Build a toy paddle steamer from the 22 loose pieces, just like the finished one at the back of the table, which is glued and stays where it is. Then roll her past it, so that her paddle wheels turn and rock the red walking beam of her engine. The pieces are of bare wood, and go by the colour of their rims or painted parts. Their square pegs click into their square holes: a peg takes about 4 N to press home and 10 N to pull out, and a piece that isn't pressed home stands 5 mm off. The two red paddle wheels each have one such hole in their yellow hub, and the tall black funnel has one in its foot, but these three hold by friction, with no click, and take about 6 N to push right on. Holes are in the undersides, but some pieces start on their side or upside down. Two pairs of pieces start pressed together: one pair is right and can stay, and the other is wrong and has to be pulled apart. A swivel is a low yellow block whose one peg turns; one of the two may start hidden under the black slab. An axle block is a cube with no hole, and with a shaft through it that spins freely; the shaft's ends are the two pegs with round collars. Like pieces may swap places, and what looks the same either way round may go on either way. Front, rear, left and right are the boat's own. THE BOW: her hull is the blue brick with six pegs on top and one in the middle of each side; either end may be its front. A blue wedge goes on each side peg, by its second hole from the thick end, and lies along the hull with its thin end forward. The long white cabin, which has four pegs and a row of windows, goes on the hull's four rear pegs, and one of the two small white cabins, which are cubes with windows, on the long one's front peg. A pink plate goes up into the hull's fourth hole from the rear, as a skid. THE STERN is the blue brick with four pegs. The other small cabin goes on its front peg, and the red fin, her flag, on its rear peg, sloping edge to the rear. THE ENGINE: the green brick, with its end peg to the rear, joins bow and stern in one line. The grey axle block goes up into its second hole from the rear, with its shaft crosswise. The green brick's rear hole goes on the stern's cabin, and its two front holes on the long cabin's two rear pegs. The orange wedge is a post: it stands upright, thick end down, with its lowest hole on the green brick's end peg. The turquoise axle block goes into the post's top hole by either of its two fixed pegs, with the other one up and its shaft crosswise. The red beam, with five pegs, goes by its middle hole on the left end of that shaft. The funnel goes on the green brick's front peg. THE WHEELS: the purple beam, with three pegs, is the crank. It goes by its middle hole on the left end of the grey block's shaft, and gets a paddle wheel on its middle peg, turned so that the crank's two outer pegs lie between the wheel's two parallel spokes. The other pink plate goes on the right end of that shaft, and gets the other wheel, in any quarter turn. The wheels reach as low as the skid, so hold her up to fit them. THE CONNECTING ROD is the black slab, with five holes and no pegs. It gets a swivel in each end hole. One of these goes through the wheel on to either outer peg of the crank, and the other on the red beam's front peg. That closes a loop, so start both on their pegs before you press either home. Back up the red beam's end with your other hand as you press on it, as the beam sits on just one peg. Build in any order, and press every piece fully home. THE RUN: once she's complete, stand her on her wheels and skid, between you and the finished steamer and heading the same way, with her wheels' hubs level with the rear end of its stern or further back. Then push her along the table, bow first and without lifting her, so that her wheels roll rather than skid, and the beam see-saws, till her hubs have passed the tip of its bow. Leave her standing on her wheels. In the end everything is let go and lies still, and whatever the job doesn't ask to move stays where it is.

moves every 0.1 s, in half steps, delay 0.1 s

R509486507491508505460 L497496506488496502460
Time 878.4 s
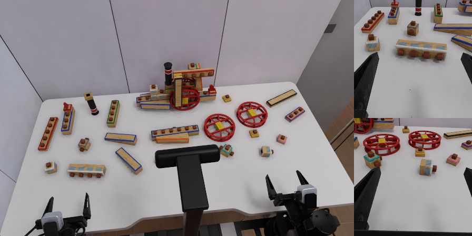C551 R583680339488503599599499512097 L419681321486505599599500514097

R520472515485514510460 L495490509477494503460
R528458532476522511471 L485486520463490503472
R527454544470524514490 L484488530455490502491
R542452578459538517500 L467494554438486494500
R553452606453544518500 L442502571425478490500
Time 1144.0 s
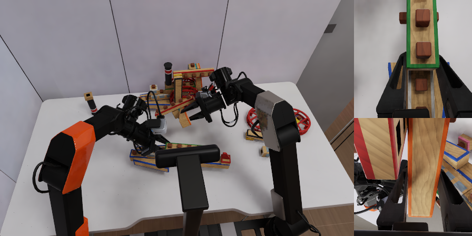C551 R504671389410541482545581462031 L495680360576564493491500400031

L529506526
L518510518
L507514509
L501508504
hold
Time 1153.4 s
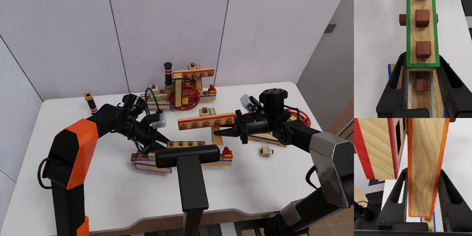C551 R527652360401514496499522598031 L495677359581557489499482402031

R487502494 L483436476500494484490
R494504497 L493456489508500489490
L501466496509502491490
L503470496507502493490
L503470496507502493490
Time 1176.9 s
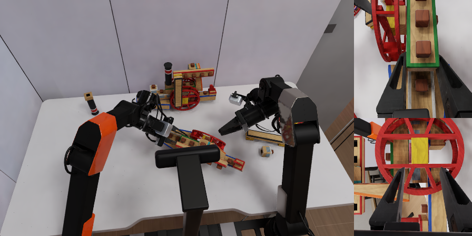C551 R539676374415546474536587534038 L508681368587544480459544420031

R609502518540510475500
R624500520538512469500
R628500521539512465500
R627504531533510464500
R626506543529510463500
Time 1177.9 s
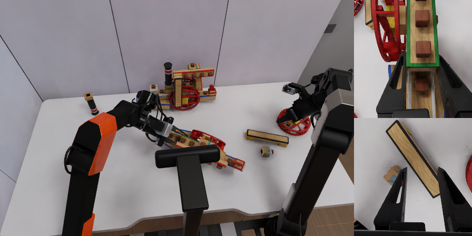C551 R598682393457588519577525558035 L508681368587544480459544420031

R620530556508510469500
R607534546508508473500
R590536538505508478500
R546538522502506488500
R510536515
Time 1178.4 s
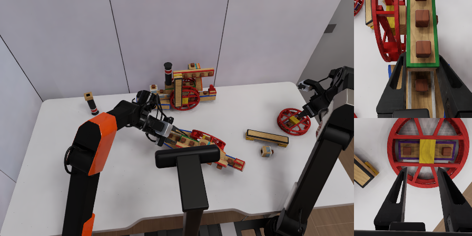C551 R623688405481594528585501553035 L508681368587544480459544420031

R492522503
R492506501
R496498499
R498496500
R496498499
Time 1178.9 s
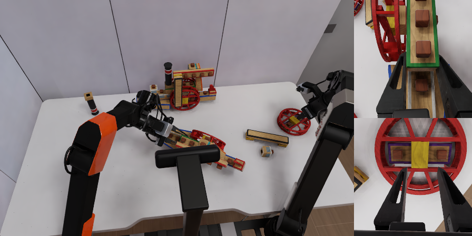C551 R624693406482594528585501553035 L508681368587544480459544420031

hold
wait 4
R497514504
R495528507
R493532507
R493528505
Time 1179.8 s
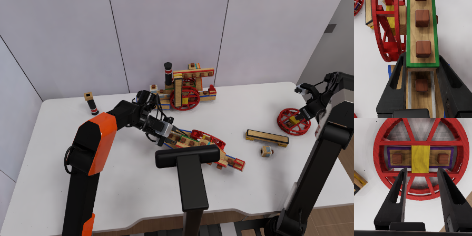C551 R623696407482594528585501553035 L508681368587544480459544420031

R495528507498498500500
R493532507
R495530507
R496528503
R498518502
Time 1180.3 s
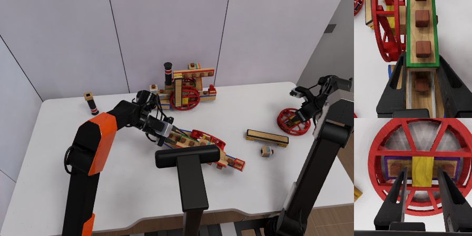C551 R622701409482594528584500554035 L508681368587544480459544420031

R498510500
R500504500
hold
hold
R500502500500500500466
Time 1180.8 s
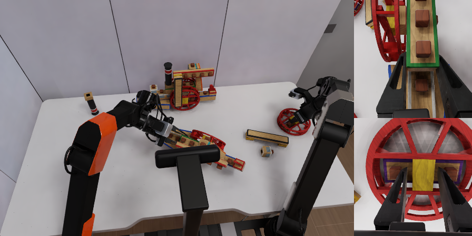C551 R621703409482594528584500554035 L508681368587544480459544420031

R500502500500500500466
R500502500500500500477
R500502500500500500477
R500502500500500500477
R500482500
R500464498
R502456500
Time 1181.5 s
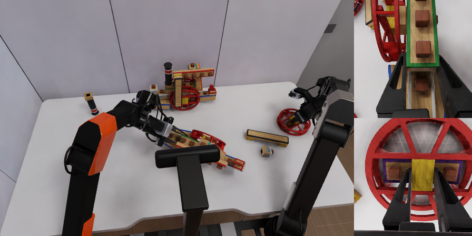C551 R621702408481595527585502553024 L508681368587544480459544420031

R504456503
R502472502
R502488502
hold
R502496500
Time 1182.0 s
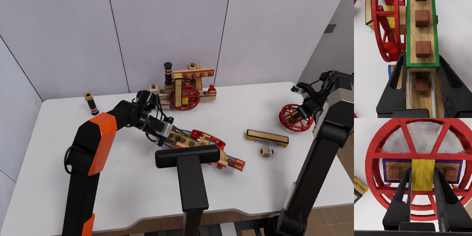C551 R621696409482594527585501553024 L508681368587544480459544420031

R502494500
R502494500
R502496500
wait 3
R494494499500498498490 L481494508486490502490
R490488501503498496490 L463488517473480505490
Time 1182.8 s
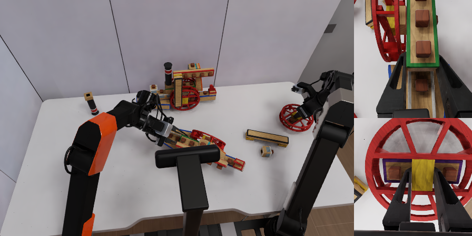C551 R622696409482595527585501553024 L508681368587544480460542419031

R469460502508492487490 L436476528457466506490
R449432501513488477490 L419468536445458507490
R424400498524484469490 L410458537441454504490
R412380493531482466490 L414454537439452502490
R392382492537484464490 L429456535443454501490
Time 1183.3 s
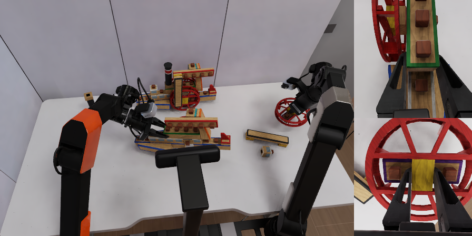C551 R612685409496594533579483559024 L492675375590542489489498401031

R383390497543488465490 L443456533450460499490
R368408489546488474490 L460466525464472499490
R367416483551492482490 L474474517474480497490
R367424469553494493490 L487488508484488498490
R369428457556496501490 L494496503492496499490
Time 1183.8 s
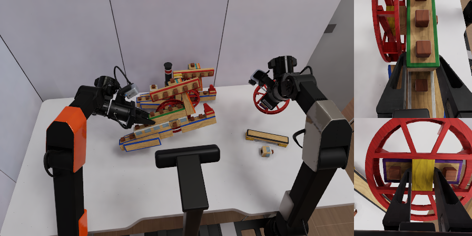C551 R583665408515575564566444550024 L481667381591540500516464408031

R375432437557496511490
R379436426558494522490
R386444415556494534490 L498504502
R387454411553492541490 L498506500
R382476414542488546490 L498504502
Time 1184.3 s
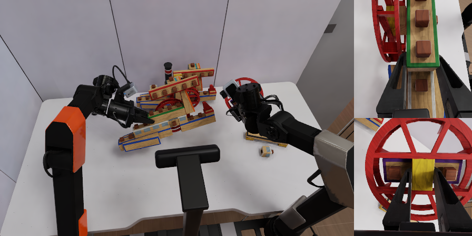C551 R553651394507539592576438520024 L480666381592540500517462409031

R375494419534486549490
R372518433523484541490
R366534446516482534490 L500502500
R368554448509482527490
R368564444505482525490 L498500498500500502490
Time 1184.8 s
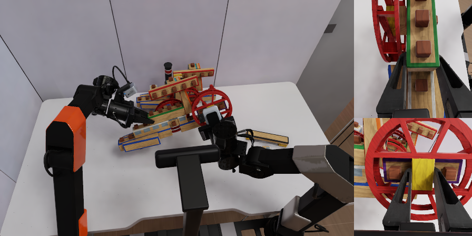C551 R524649377487512598593468516024 L480666381592540500517461410031

R387566441502484518490
R405566441502486516490
R437556474501490510490
R461546507499494504490
R486528516
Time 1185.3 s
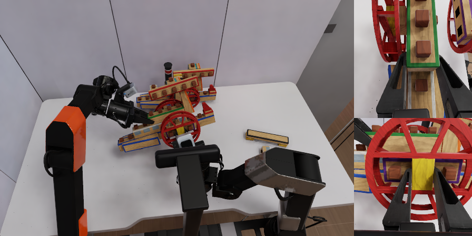C551 R502661366474507596595483526024 L480666381591540499517461410031

R495514507
R498504500
hold
hold
hold
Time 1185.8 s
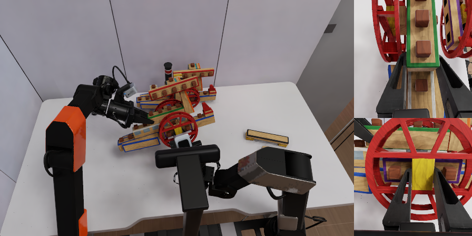C551 R500663368475507597595483526024 L480666381591541500517461410031

hold
hold
R491502511497500504490
R483504522497502506490
R487502519
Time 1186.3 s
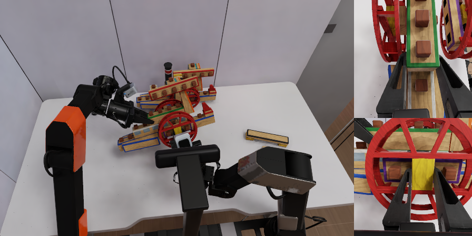C551 R500663369474507596595486527024 L480666381591541500517461410031

R493504509
R498502502
hold
hold
hold
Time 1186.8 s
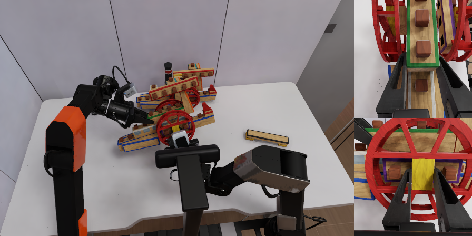C551 R498664370475508597596486526024 L480666381591541500517461410031

hold
R497498504
R497500506
R497502508
R499504506
R499504506
R497504506
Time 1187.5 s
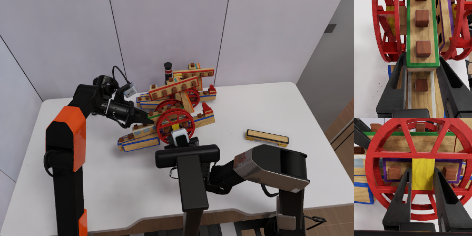C551 R498664372475507597596486526024 L480666381591541500517461410031

R497502504
hold
hold
hold
R498504500
R498506498
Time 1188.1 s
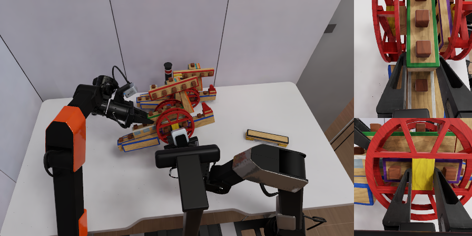C551 R498664372475507597596486526024 L480666381591541500517461410031

R498506498
R498506498
R500504498
R500504498
hold
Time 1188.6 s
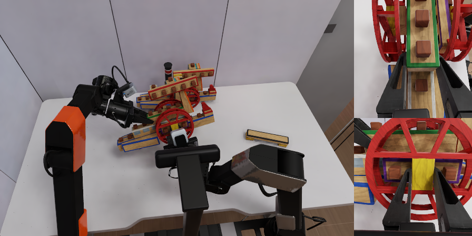C551 R497664372475507597596487526024 L480666381591541500517461410031

hold
R499498504
R499496510 L500502500
R500502514 L505498495500502498490
R500506518498502500490 L509496491
R500502512 L507496491
R499500508 L508494489
R501500506 L508494489
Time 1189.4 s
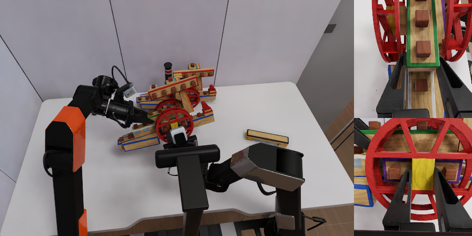C551 R497665374475508597596486526024 L480667382591540501517462409031

R501500506 L508494489
R501500506 L508494489
R501500506 L508494489
R501500506 L508496489
L505496491
L505498493
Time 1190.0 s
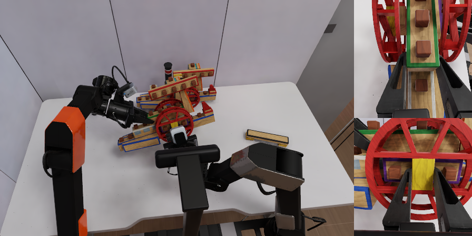C551 R497665375476508597596486525024 L480666381591540501518461409031

L505498495
L505498495
L505498495
L505498495
L505498495
L505498495
L505498493
L505498495
L505498495
R502498498 L500502498
R503494494 L496504503500500502490
R503496496 L497504504
R502498498 L497506504
L499506504
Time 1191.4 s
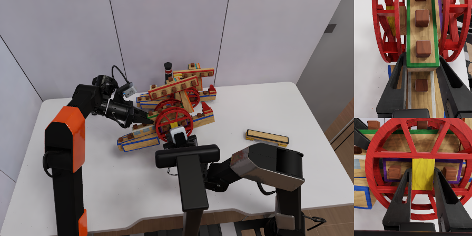C551 R497665374475508597596486526024 L480666381591541500518461410031

L499506506
L497506504
L497506506
L499504504
L497504504
L497502504
L497502504
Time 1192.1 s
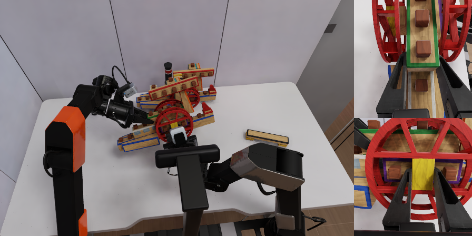C551 R497665374475509597596486526024 L480666381591541500517461410031

L497502504
L498502502
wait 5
R500498500501498496490
R500500500501496490490
R500500500501496492490
hold
hold
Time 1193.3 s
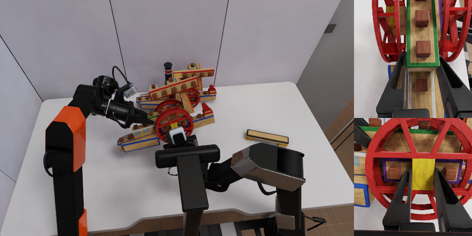C551 R497666374475509596595482527024 L480666381591541500517461410031

hold
hold
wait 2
R500498500500500500514
R500498500500500500510
R500500500500500500507
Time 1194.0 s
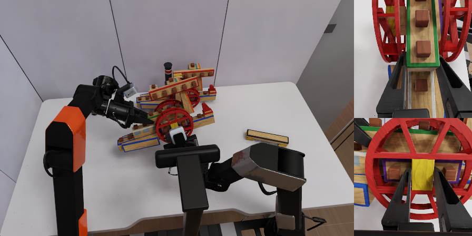C551 R497665374474509596595482527029 L480667381591542500518461410031

L502496498
R498504500 L502496498
R498504500
R505502474
R513500449
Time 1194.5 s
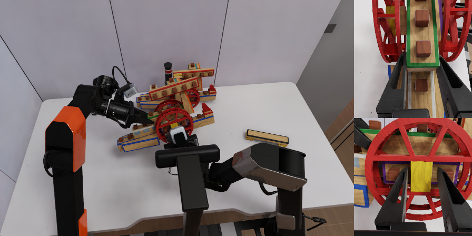C551 R498665374475509596595482526033 L480667381591541500518461409031

R514500439
R513494445
R508494469
R502496488
hold
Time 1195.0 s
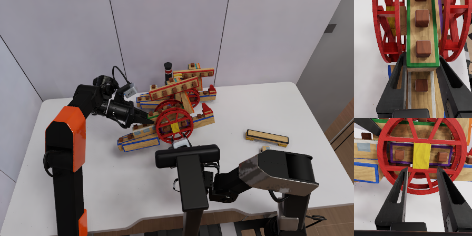C551 R500664364474509596595482527033 L480666381591541500517461409031

hold
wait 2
R504486515496502501521 L502500500
R506468531494502503521 L502500498
R525438554489506509512
R544420564482508512500
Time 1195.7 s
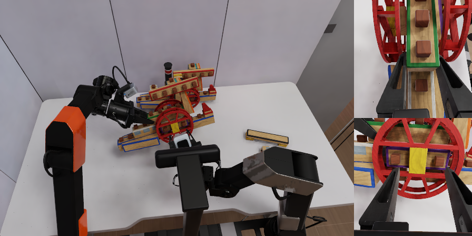C551 R501662367475513596595483527053 L480667381591541500517461409031

R575408562480512514500
R594400553480514516500
R615412545474520517500
R626426543469524518500
R631460545461532523500
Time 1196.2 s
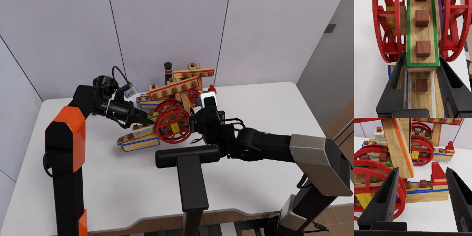C551 R521646381484533593598498517054 L480666381591541500518461409031

R631488549454540530500
R618520556451548532500
R603544560451552534500
R591564556451554534500
R590572552451556532500
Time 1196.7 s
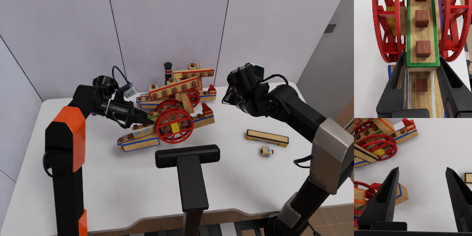C551 R550647393500566575593528475054 L480666381591541500518461409031

R588574538453558532500
R589576528457560533500
R589576512459560533500
R589576501459562535500
R584578487459562533500
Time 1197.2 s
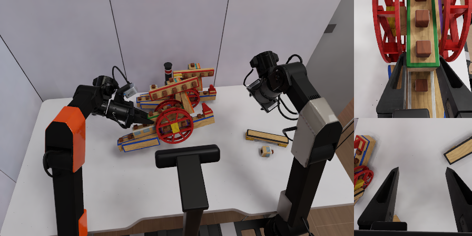C551 R572664398505590543554534423054 L480666381591541500518461409031

R583580479459564533500
R575580465459564533500
R572580457462564531500
R556572457466558528500
R545562462472552527500
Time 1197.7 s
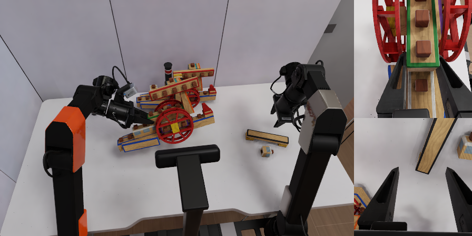C551 R591682390491599512494512401054 L480666381591541500518461409031

R523552481484528516500
R507546491493512505500
R496526499
R496510499
R497500504
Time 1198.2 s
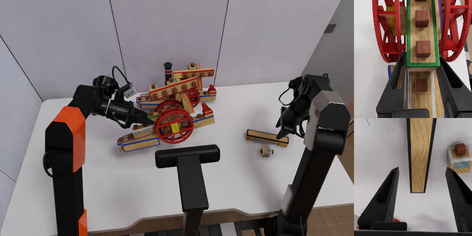C551 R595692386483598503475499403054 L480666381591541500518461409031

R497500504
hold
R497500504
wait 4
R498514500
R496528499
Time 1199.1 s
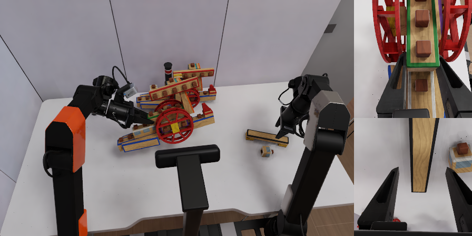C551 R595693387483598505475500403054 L480666381591541500518461409031

R494532497
R494528499
R494528499
R494534499
R496532497
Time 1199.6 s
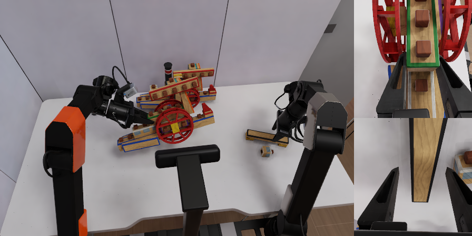C551 R593699387483598505475501403054 L480666381591541500518461409031

R496528497
R498516498
R498508498
hold
R500504498
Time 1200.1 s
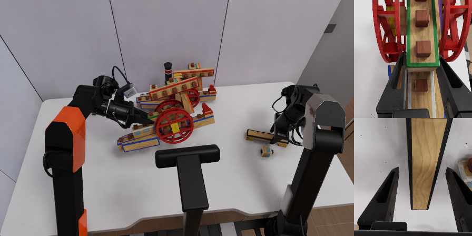C551 R593703387483598505475501403054 L480666381591541500518461409031

R500504498
R500504498
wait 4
R500500500500500500460
R502500500500500500460
R500500500500500500461
R500500500500500500470
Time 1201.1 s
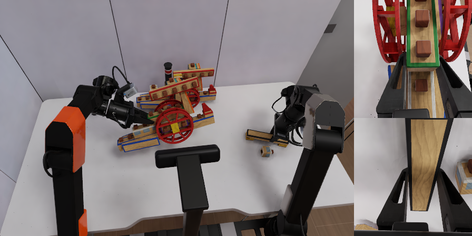C551 R593703387483598505475501403031 L480666381591541500518461409031

R500500500500500500470
R500500500500500500470
R500480500
R500460500
R501454504
R501458504
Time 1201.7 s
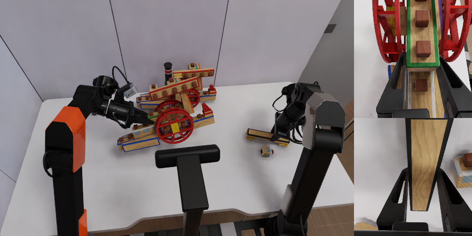C551 R592700387482598503475499403031 L480666381591541500518461409031

R500474502
R500486502
R502494500
R502494500
R500494500
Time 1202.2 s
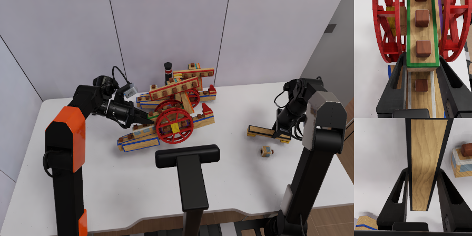C551 R592696387482598504475499403031 L480666381591541500518461409031

R500494500
R500496500
hold
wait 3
R494500501502498502490 L516504484500500516490
R486498502501498506490 L530508470500498532490
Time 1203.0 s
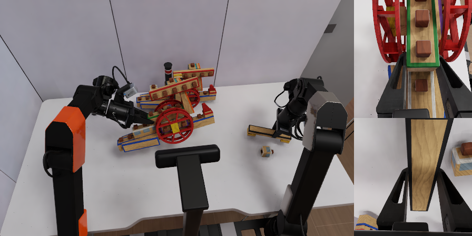C551 R592696387482598504475500403031 L480667381590543501519462410031

R459482507506494515490 L545496445506492547490
R434468510511490524490 L553480432515488556490
R406446508516484532490 L548454426525476554490
R391434502519480539490 L542434427532466547490
R383426499519478541490 L542436439527448526490
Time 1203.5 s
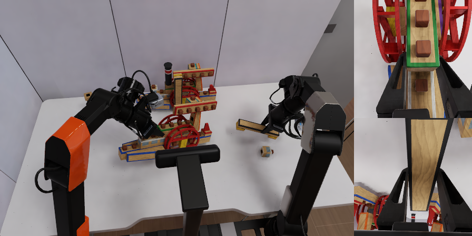C551 R577688388462592509483503402031 L488669369558580517550482415031

R385422499519478541490 L551448448520436505490
R385422503515478540490 L519468478517434492490
R384426505513478540490 L479482503516432488490
R384430507509476538490 L432488527520426484490
R382434507507474537490 L407486536526424483490
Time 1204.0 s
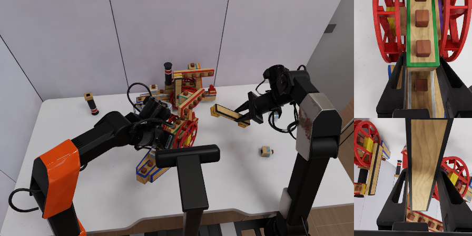C551 R548669388429570510498513401031 L491665362533579551589491456031

R381438503503472537490 L409482534531426478490
R379442496501470536490 L417480534536428474490
R385446487500468534490 L477484537543440467490
R388448477500468534490 L527490542547448464490
R408472478497476524490 L576498532543468465490
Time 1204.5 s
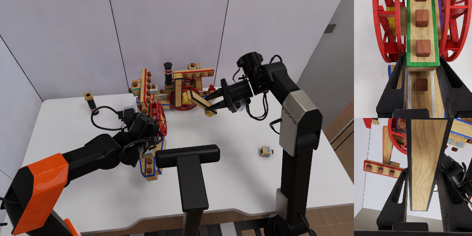C551 R519651385410543491518518403031 L476664370508558581596473509031

R426490478498482516490 L594512520536480472490
R455502486497490508490 L580520508525486481490
R475508491 L558520502518486486490
R490508497 L526510503511488493490
R496506499 L507500505508492497490
